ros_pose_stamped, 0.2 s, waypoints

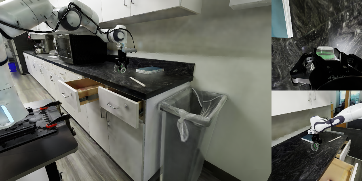R 770 191 38, 1 0 -100, -100 -7 -1, 67. Camera 87 -737 248, 63 70 -34, 74 -67 1
pose: {position: {x: 0.7701, y: 0.1911, z: 0.0381}, orientation: {x: -0.732, y: 0.682, z: -0.002, w: 0.004}}
gripper: {position: 0.0666}

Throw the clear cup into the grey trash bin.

pose: {position: {x: 0.7685, y: 0.1911, z: 0.0448}, orientation: {x: -0.734, y: 0.679, z: -0.001, w: 0.001}}
gripper: {position: 0.0667}
